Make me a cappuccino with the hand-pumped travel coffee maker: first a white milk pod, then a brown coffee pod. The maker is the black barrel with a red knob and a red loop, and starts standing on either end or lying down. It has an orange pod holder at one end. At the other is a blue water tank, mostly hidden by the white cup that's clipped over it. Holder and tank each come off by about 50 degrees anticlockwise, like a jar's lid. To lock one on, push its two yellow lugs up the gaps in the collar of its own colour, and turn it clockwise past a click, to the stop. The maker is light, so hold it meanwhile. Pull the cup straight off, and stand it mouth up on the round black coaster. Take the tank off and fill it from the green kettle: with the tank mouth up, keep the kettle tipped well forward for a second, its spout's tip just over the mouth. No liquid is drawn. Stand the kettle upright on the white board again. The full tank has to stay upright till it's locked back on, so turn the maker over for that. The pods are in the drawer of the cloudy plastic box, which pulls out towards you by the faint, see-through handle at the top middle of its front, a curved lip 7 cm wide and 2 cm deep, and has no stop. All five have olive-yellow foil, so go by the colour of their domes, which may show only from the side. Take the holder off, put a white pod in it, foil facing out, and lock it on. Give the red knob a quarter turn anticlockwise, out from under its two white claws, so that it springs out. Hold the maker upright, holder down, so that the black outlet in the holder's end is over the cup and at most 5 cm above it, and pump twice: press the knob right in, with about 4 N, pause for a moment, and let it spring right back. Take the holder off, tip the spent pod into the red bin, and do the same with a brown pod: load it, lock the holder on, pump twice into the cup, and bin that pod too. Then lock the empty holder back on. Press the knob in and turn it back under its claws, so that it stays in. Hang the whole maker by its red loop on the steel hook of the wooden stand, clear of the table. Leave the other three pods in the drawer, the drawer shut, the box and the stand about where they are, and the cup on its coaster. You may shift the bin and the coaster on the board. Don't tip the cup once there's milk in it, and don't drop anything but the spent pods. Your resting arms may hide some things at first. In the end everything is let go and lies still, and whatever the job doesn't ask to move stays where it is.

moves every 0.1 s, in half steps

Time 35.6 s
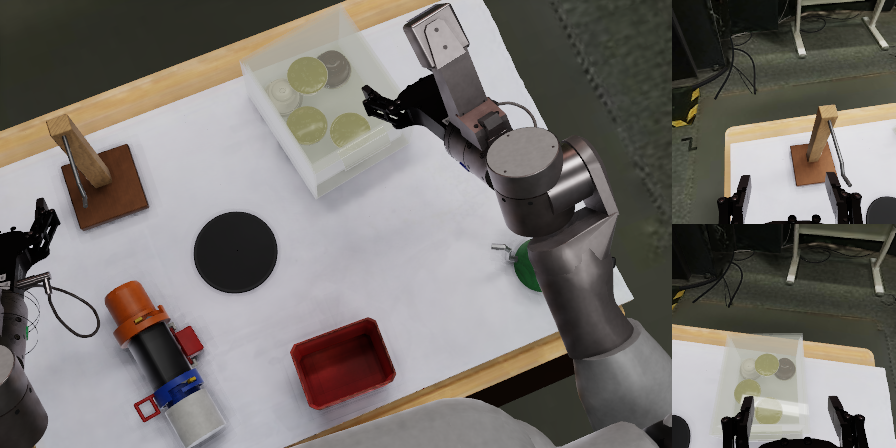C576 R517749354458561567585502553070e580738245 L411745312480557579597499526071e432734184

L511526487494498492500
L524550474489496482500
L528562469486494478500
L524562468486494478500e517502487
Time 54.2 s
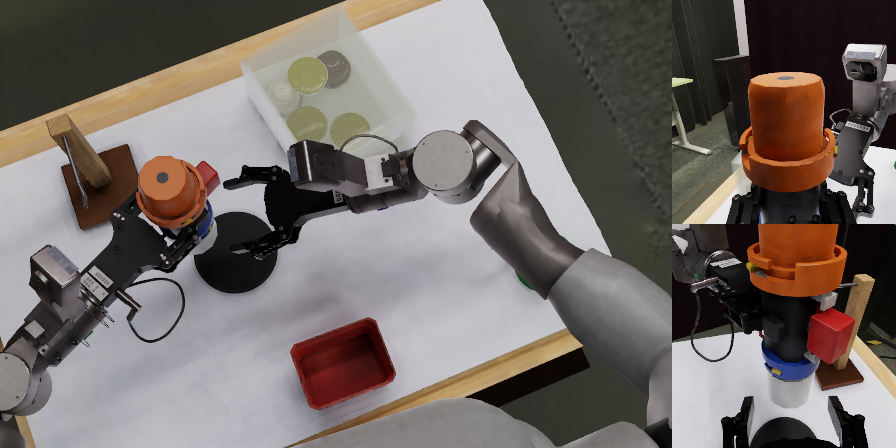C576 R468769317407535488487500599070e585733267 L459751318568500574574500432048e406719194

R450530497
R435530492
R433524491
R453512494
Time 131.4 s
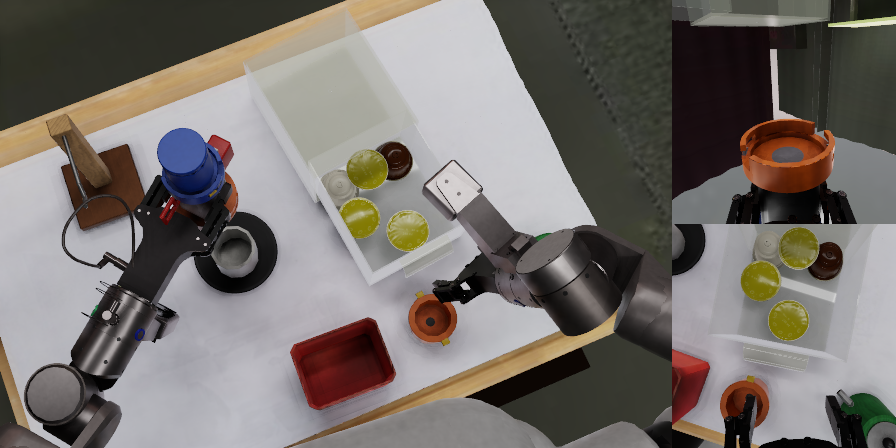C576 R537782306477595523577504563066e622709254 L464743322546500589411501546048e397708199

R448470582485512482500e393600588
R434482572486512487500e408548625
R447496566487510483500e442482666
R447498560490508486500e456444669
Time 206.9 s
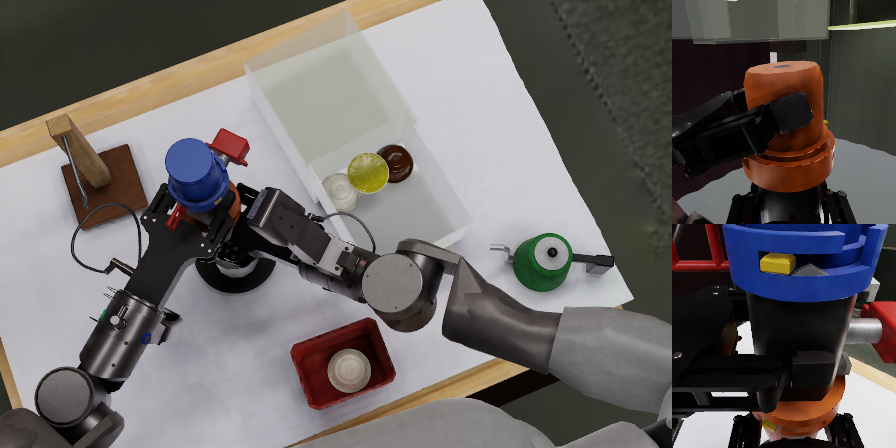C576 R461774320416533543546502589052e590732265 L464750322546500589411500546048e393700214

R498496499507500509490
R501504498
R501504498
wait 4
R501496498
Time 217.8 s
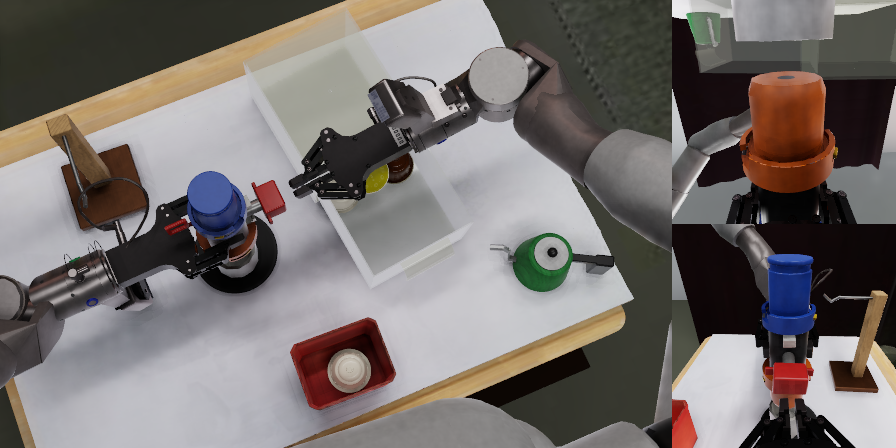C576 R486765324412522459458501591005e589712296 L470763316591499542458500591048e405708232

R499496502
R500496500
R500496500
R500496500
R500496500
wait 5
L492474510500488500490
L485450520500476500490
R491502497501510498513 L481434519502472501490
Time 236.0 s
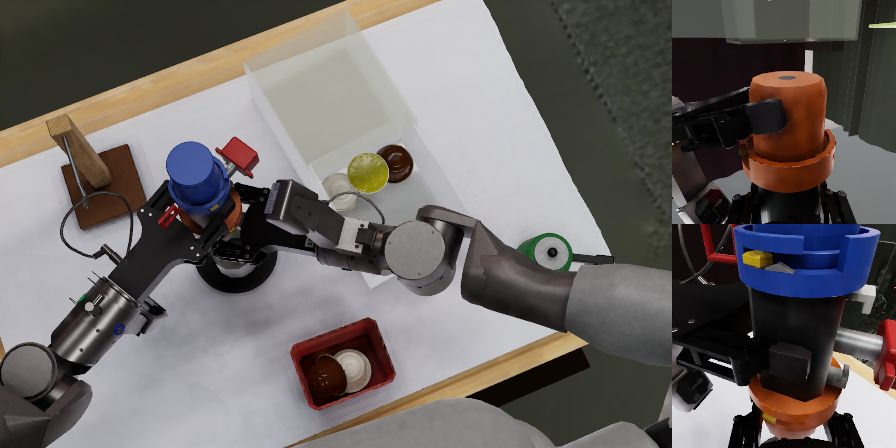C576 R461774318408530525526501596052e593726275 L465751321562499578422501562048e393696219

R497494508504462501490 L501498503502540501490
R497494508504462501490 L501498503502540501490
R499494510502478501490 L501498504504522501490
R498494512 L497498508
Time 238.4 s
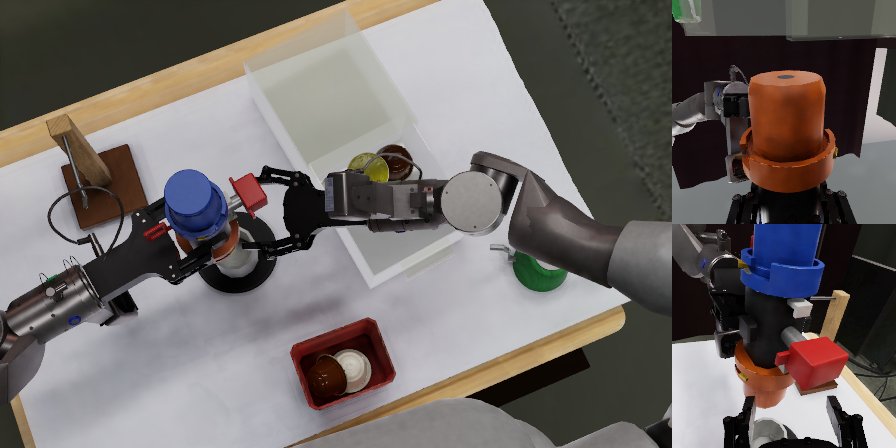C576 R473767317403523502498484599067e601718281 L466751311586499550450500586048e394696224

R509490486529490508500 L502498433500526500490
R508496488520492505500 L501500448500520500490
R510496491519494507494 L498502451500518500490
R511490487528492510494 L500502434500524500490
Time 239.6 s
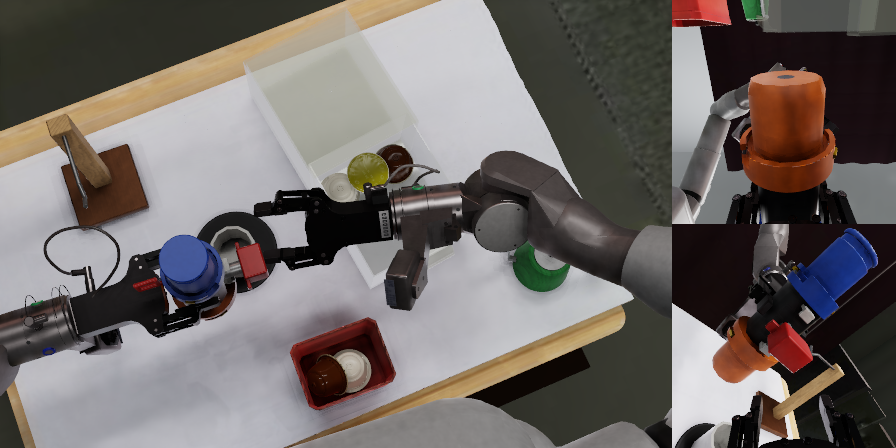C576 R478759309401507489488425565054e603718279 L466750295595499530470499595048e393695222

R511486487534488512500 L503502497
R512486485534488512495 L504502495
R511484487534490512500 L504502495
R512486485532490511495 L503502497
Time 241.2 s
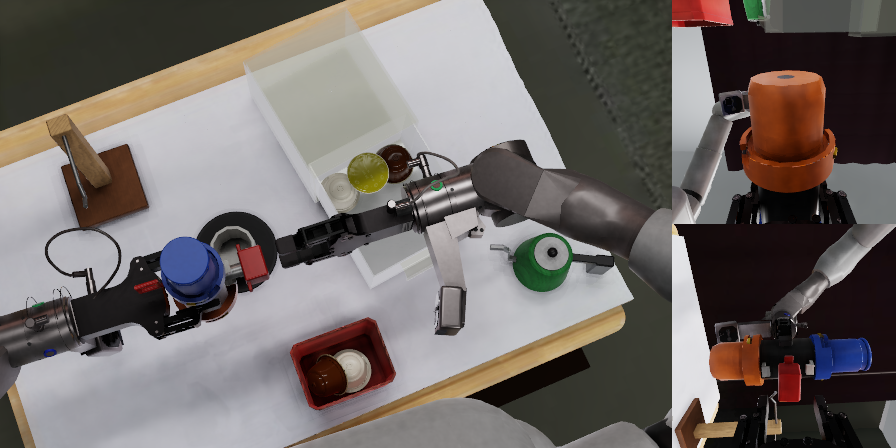C576 R484751301405500470499400505043e604717280 L466751295595499530470500595048e393695222

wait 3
R478500490
R461500484
R459496484
R477496492
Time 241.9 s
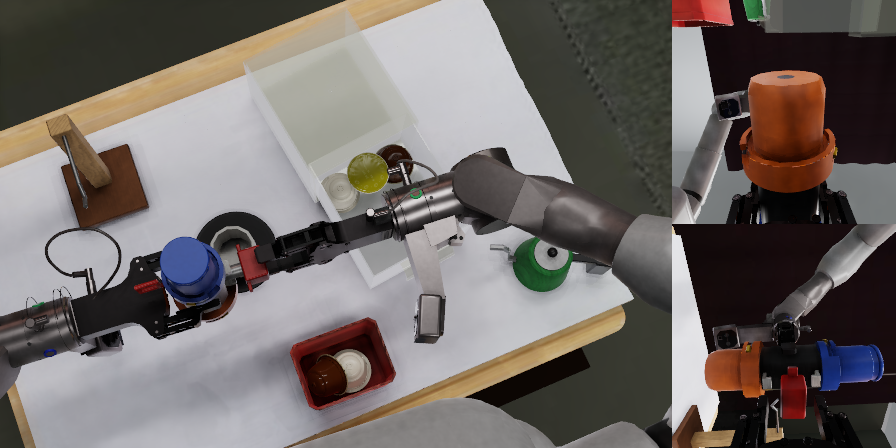C576 R478751299405500470499400505043e601719280 L466751295595499530470500595048e393695222

R487496495
R487498495
R491498497500500500466
R496498499500500500466
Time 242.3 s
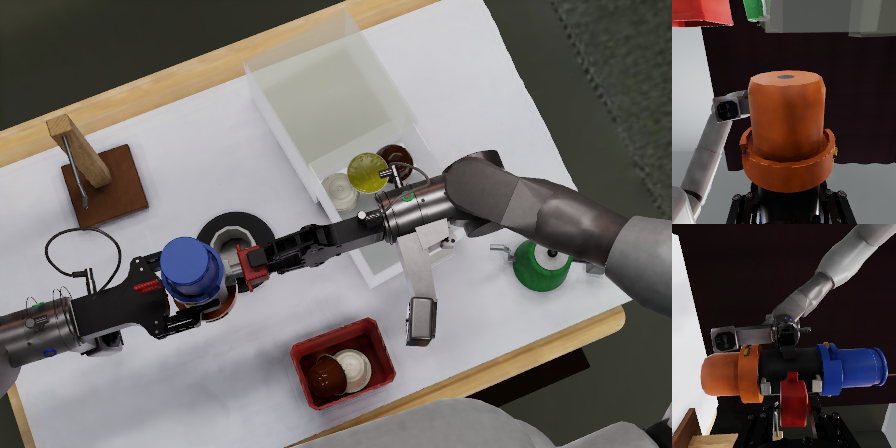C576 R476751299405500470499400505028e600720280 L466751295595499530470500595048e393695222

R498498499500500500478
R500498500500500500486
R500498500500500500486
R500500500500500500486
R494500498485500495490
R489500496470500489490
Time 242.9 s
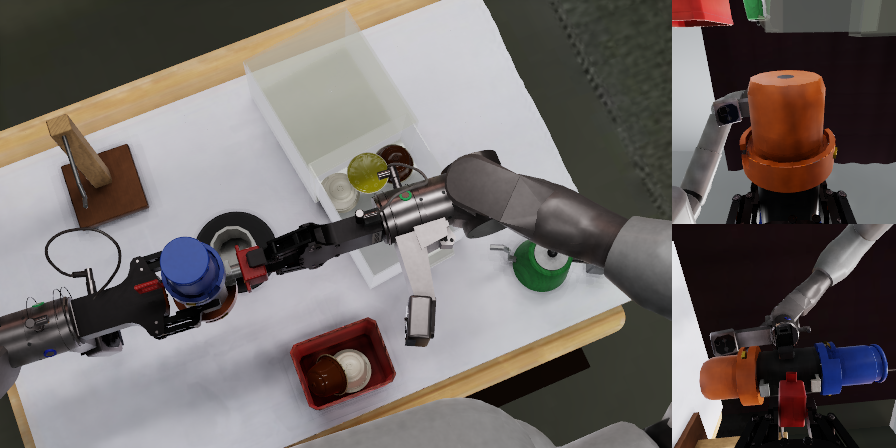C576 R476751298405500470496401513024e600720280 L466751295595499530470500595048e393695222

R485500495466500488490
R487500495466500488490e497492514
R487500495466500488490e497488520
R487500495468500489490
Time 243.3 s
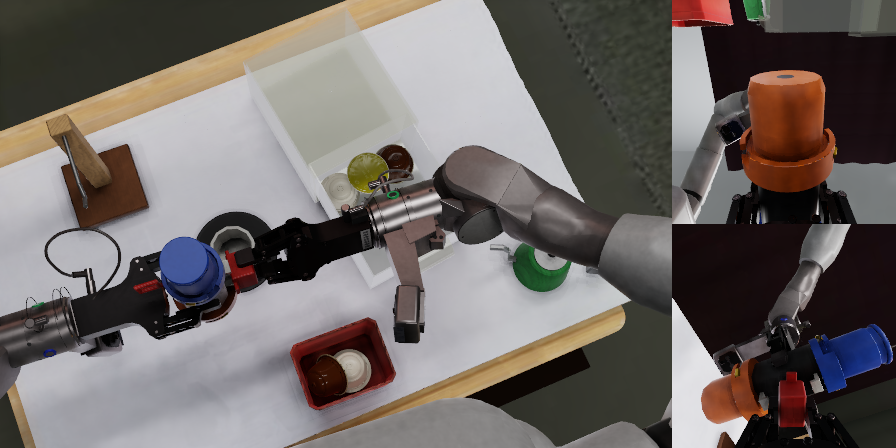C576 R473751297405500470488409539024e599719282 L466751295595499530470500595048e393695222

R492500497483500494490
R492500497481500493490
R489500496470500489490
R492500497481500493490
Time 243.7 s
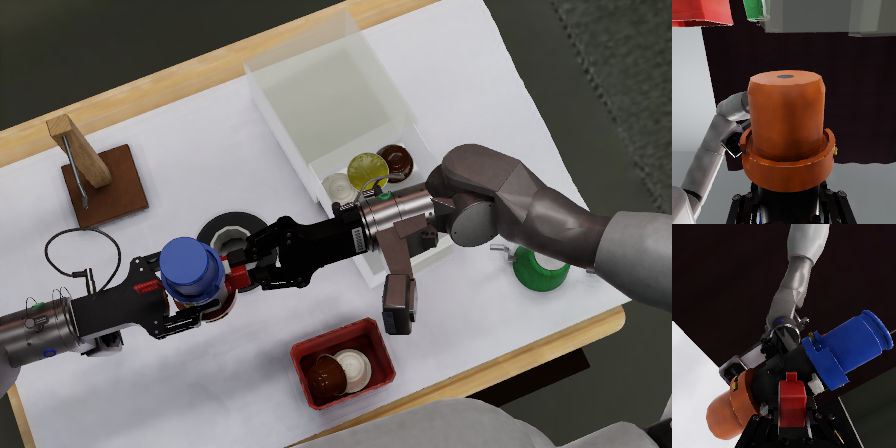C576 R471751297405500470483417554024e598718284 L466751295595499530470500595048e393695222

R496500499481500493490
R498500499470500489490
R500500500468500489490
R500498500468500489490
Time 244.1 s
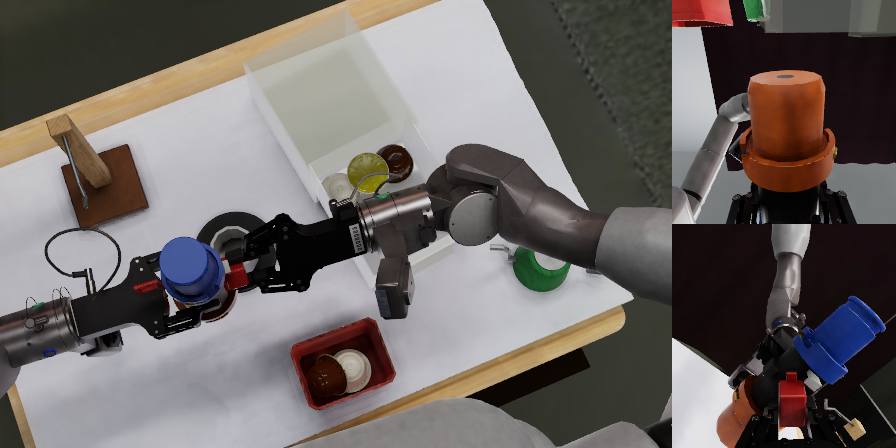C576 R471751297405501470478432570024e598717286 L466751295595499530470500595048e393695222

R500498500468500489490
R500498500467498491490
R500500500467498491490
R498500499468500489490
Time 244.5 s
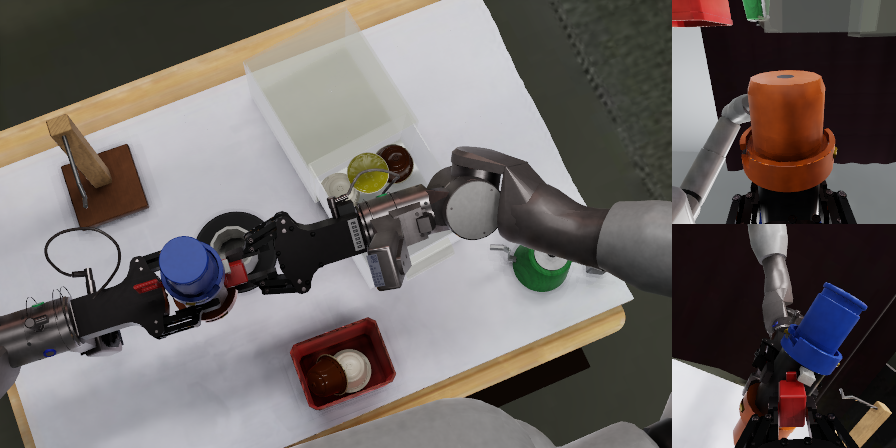C576 R471751297405500470474451583024e598715288 L466751295595499530470500595048e393695222

R498498499468500489490
R500498500466500488490
R500498500466500488490
R500498500467500491490
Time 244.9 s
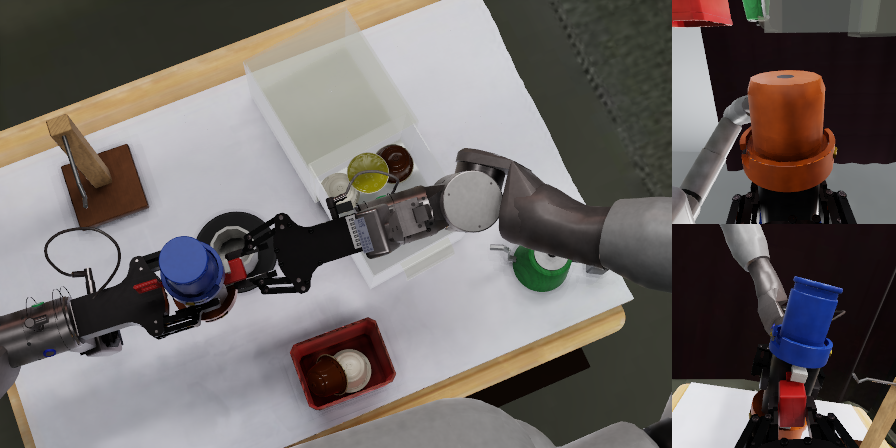C576 R471751297405501470470479593024e599713289 L466751295595499530470500595048e393695222

R500498500467500491490
R500498500468500489490
R500498500481500493514
R500498500496500499514
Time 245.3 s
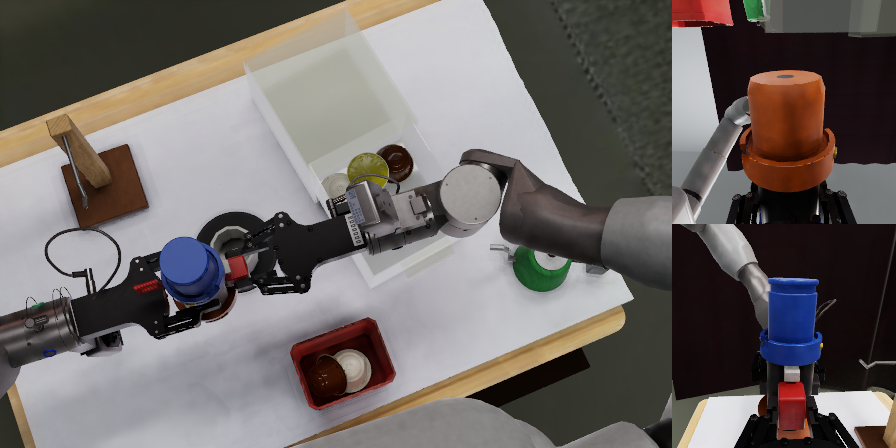C576 R471751297405501470470498595026e599713289 L466751295595499530470500595048e393695222

R500498500500500500511
hold
hold
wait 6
R529504508498502499500
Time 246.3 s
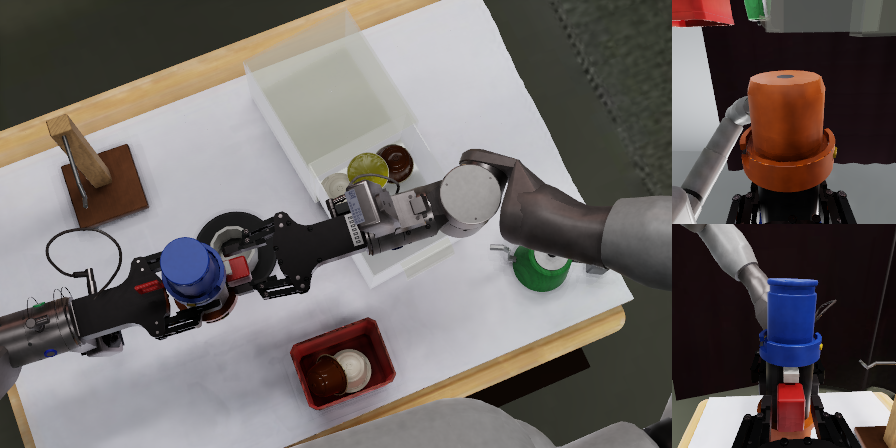C576 R471751297405501470470498595036e599713289 L466751295595499530470500595048e393695222

R557506513497504497500
R573512517497504497500
R567522502496510492491 L481516506497498509490
R562538492496520486491 L460530511493498519490
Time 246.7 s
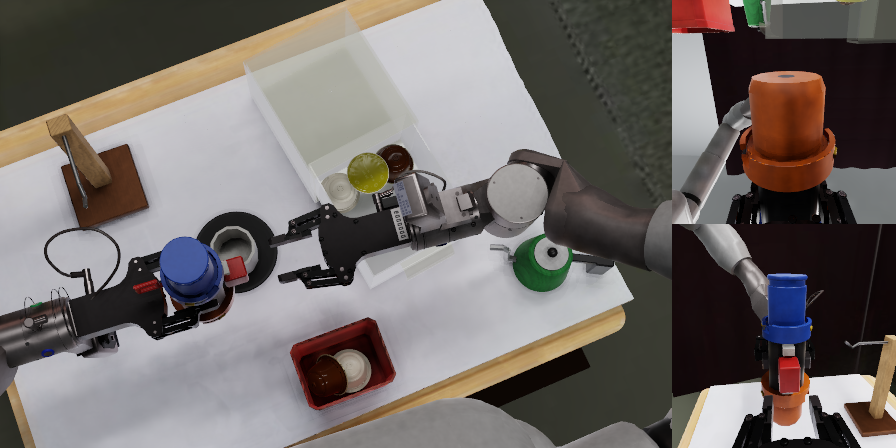C576 R483753300403503475475500597034e607708287 L465752295595501530470500595048e393695222

R562544479496520486494 L447536518492498523490
R564546476496520488490 L449534518492498523490
R563544477496520488491 L450534515492500523490
R564544476496520486494 L450534516495500521490
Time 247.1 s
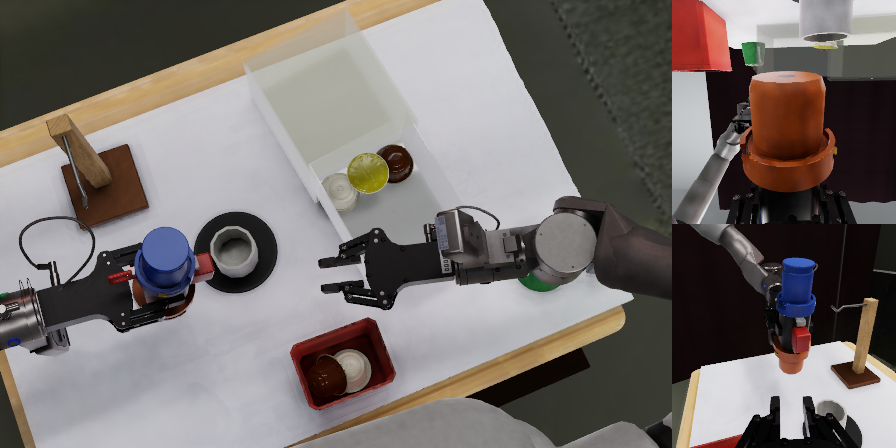C576 R497762297401513492492503600020e617701281 L453761298593520531468501595048e392691223

R539528484497512490500 L471520511497500514490
R538528482496510492491 L477518511495500513490
R550534485497518490491 L470524513493500519490
R563544477496520486494 L459528520493498521490
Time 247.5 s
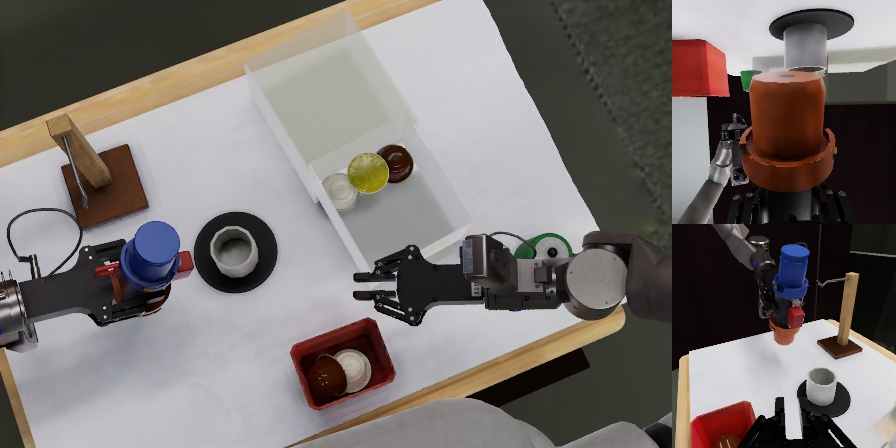C576 R506769295402520504505504600012e622697277 L447766301590532530468501595048e392689225

R539528480497512490500 L476514513496500511490
R537528485495512490494 L480514514495500515490
R548538491496520488494 L473522516492500523490
R551544486496520488500 L472516520495500521490
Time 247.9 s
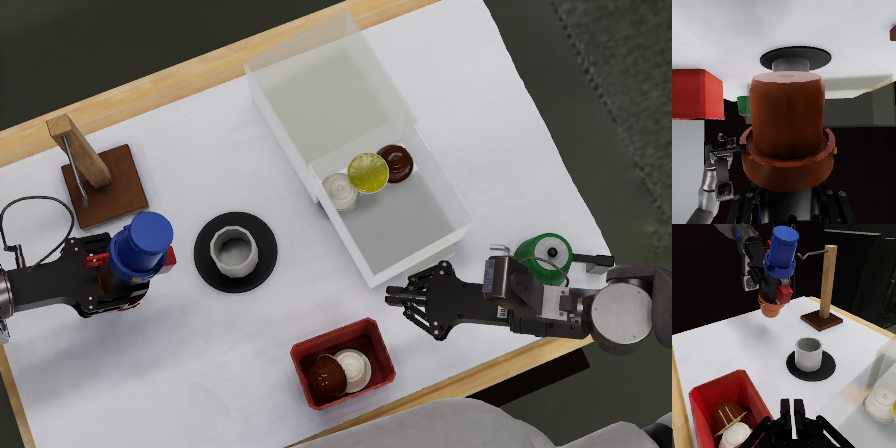C576 R515775294405527516518505598003e625694275 L441770303584545529467501594048e392687227

R548546489495522485496 L477516524494500523490
R549552500495526483500 L475520529490498528490
R534536495496518488500 L484508522495500520490
R527540503495518485500 L486508521495500520490
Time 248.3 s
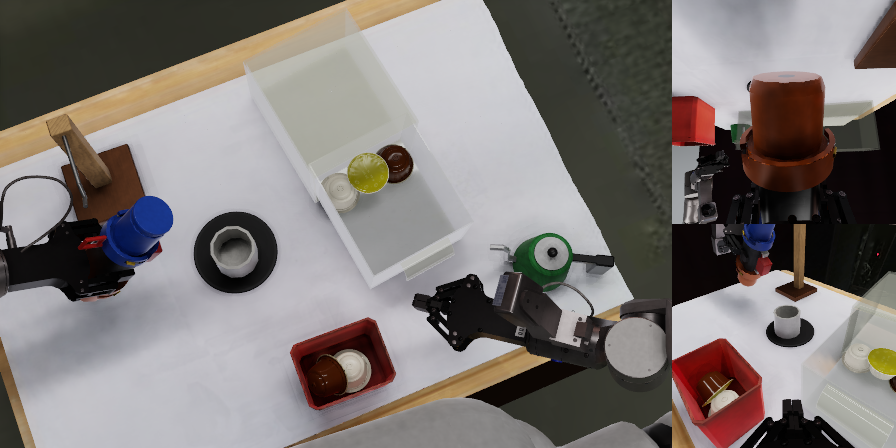C576 R523784295412538530534505594000e626694273 L436774308575560528465500594048e393683230

R530552517493526483500 L479520524490500528490
R531558521494532481500e498524480 L489508519494500517490
R527558524494532481500e495528477 L500496511
R522552529493528483500
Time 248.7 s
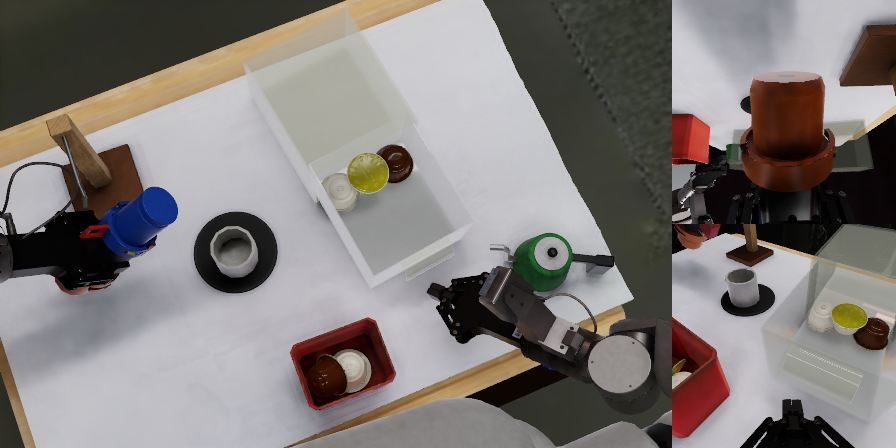C576 R529795301427551546554502584000e625698270 L434776311569568526465500594048e393681233

R517550531493526483500
R499530540497518490500
R480512546499508497500
R475502546
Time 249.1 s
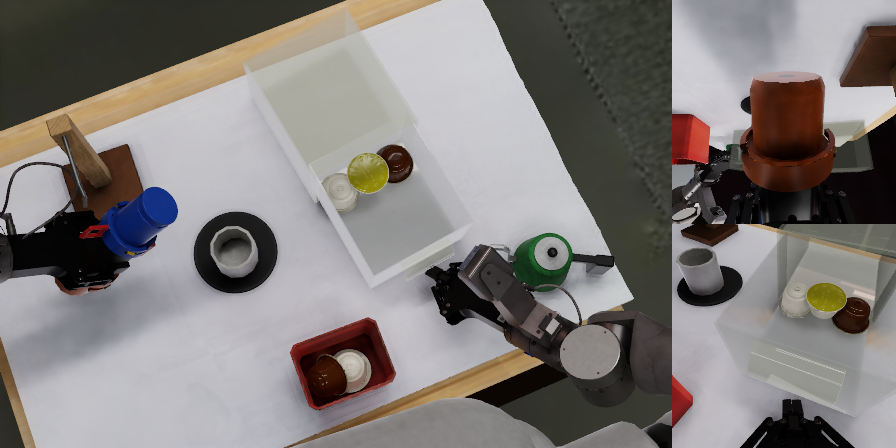C576 R529801309436557552563500578000e622702270 L434776310569568526465500594048e393681233

R475498540
R471500547
R466500560
R464494568
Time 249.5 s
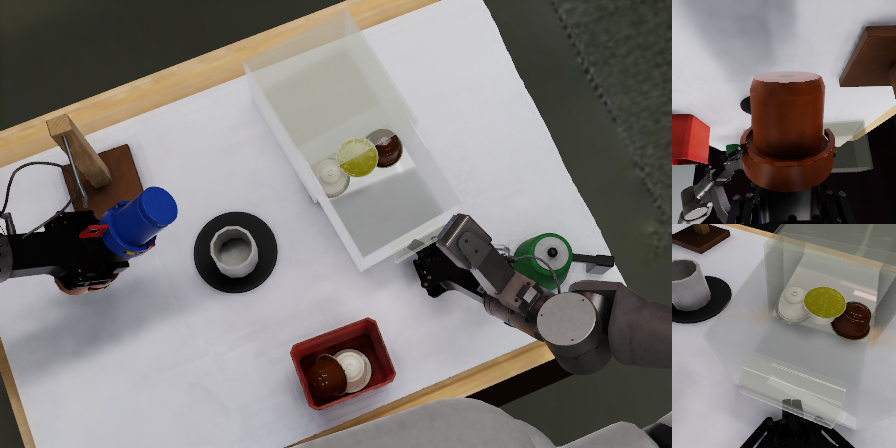C576 R523802318436557551563500578000e619706272 L434776311569568526465500594048e393681233

R462494567
R462496565
R462496567
R462496567
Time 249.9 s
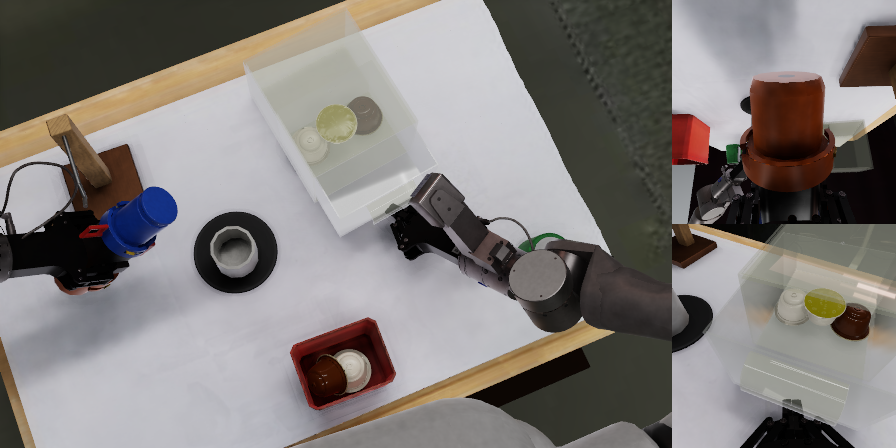C576 R517802329436557551563500578000e615710275 L434776311569568526465500594048e393681233

R464494561e471528505
R477494541e481520500
R482496534
R483502530
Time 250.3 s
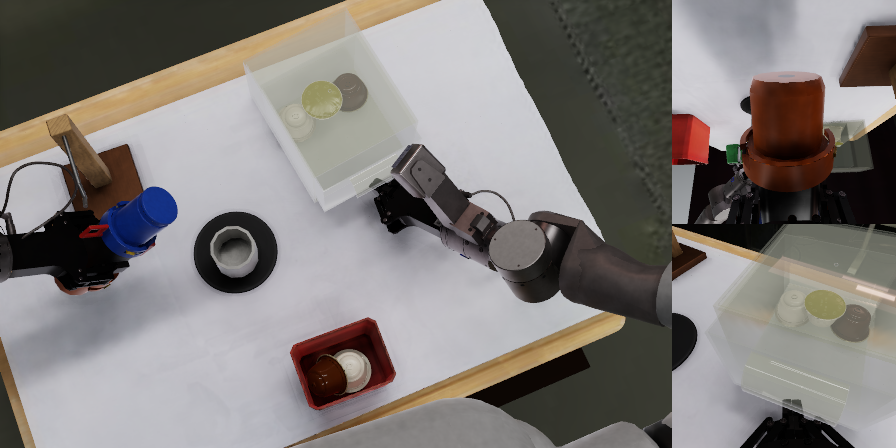C576 R511801338436557552563500578000e610714276 L434776311569568526465500594048e393681233

R482498534
R484498528
R489498519
R490498516
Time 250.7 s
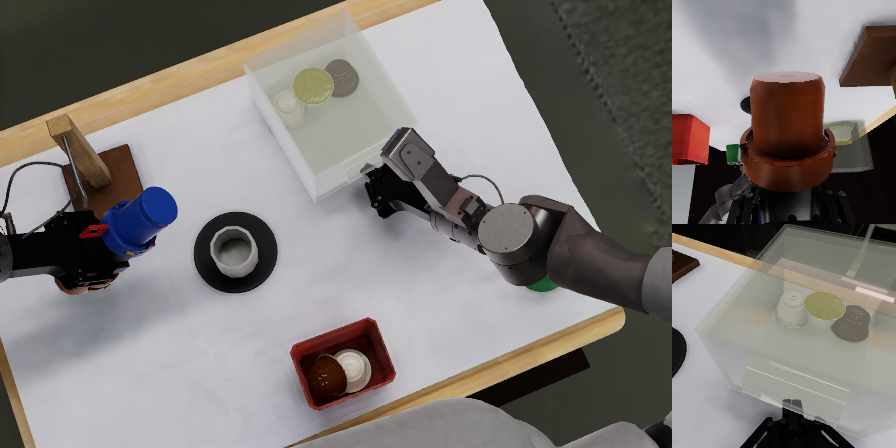C576 R509801343436557552563500578000e607715278 L434776311569568526465500594048e393681233

R493498514
R493498514
R493498514
R491500514
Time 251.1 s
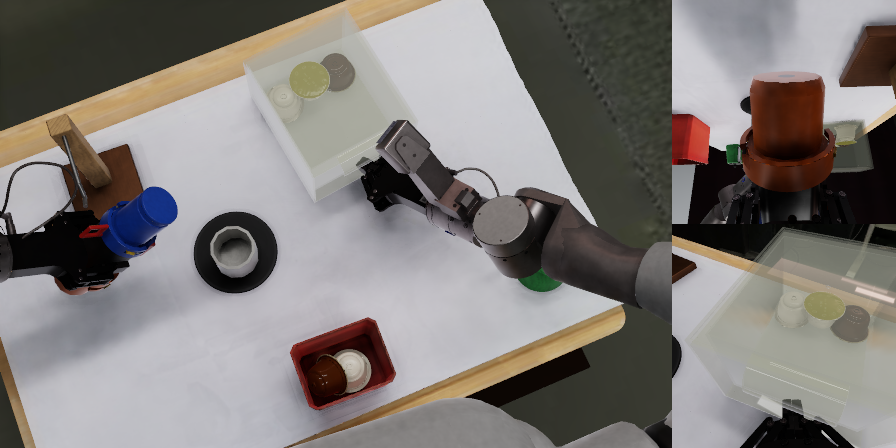C576 R507801345436557552563500578000e606716278 L434776311569568526465500594048e393681233

R491500514
R494498511
R497498508
R499498504
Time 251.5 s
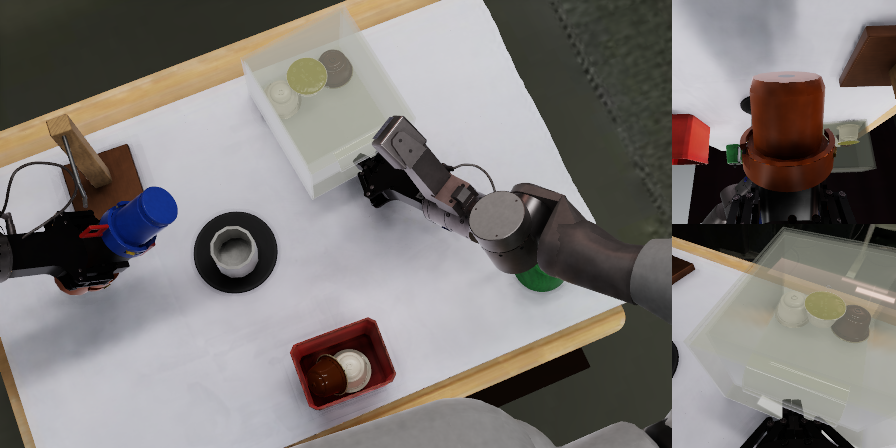C576 R506801346436557552563500578000e606716279 L434776311569568526465500594048e394681233

R499498504
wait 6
R510494484500500500514 L496500518499500502490
R519490469500500500512 L493500533499498504490
R527492454500500500522 L490500541
R528494450498498499514 L488502534
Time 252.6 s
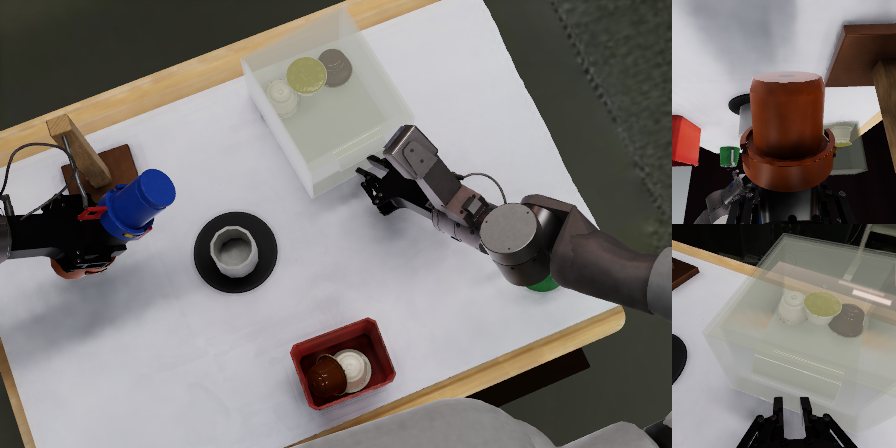C576 R510798342436555553563500577019e609714277 L432776316567569525464500593048e396682237

R519500464498498499509 L491504520
R517500470499500497515 L495508515
R516498465499500497513 L495512513
R516500465498498499508 L495512513
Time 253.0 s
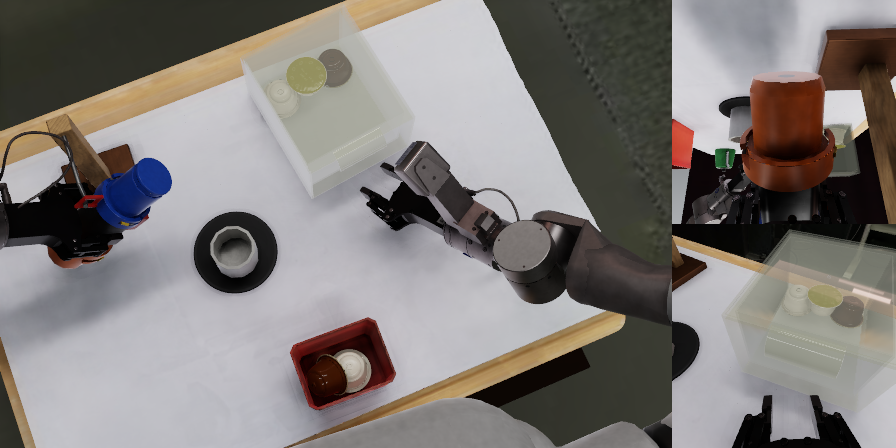C576 R513797337436556553564500577035e613711276 L431777320567569526464500593048e399685241

R510504476 L497508508
R509504480498498499514 L498506506
R510500478500498500513 L497506508
R512500479501500498508 L497506508
